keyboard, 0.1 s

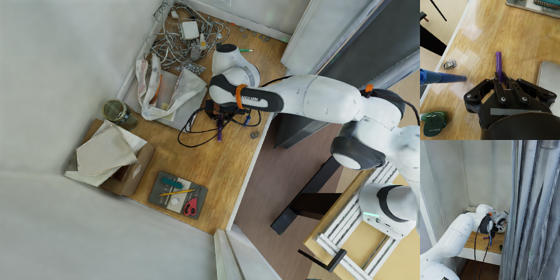R 42 1084 288, -2 86 -50, -100 0 5, 16. Camera 1102, 0 98 20, 100 0 0

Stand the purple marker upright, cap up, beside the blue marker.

> r4 w2 x16
